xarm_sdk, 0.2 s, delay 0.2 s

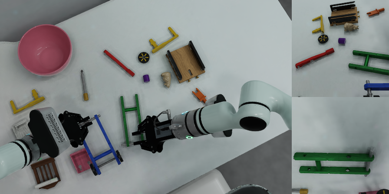R 272 3 79, 24 64 -73, -95 32 -4, 17. L 368 101 82, 15 -64 -75, -98 1 -20, 8. Camera 171 35 949, 21 -11 -97, -47 -88 0
right.set_servo_cartesian([271.5, 2.9, 79.2, -177.2, 43.0, -106.7])
right.set_gripper_position(235)
left.set_servo_cartesian([368.3, 100.7, 81.9, -164.8, -38.8, -100.3])
left.set_gripper_position(104)

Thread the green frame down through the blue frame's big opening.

right.set_servo_cartesian([269.4, 5.5, 66.6, -179.3, 44.9, -109.2])
right.set_gripper_position(244)
left.set_servo_cartesian([368.4, 100.8, 81.9, -164.7, -38.7, -100.3])
left.set_gripper_position(0)
